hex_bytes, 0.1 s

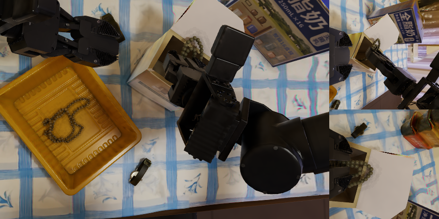R 244 636 148, 14 81 56, 97 1 -26, 12. L 88 575 147, 88 46 -5, -5 -1 -100, 0. Camera 852, 31 95 7, 95 -31 0

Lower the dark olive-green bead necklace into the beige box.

7B782888C7F276F825FFF800800800800800800FFF
